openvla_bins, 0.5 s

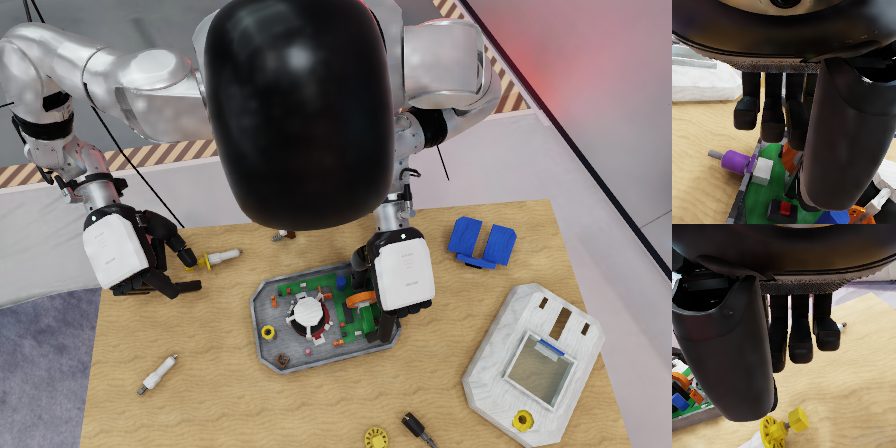R -236 81 674, 61 29 74, 27 79 -54, 31, tips 5 92 209, -10 170 199, -14 78 131, -32 80 122, -51 87 115. L 49 140 670, -62 47 63, -22 -87 44, 68, tips -51 -71 187, -71 -195 182, -50 -79 119, -66 -79 108, -83 -84 96. Camera 895, 0 -40 -92

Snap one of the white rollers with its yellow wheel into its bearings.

115 125 135 131 124 140 92 128 128 128 128 128 128 128 128 128 128 128 128 128 128 128 128 128 128 128 128 128 106 128 128 128 128 128 128 128 128 128 128 128 128 128 128 128
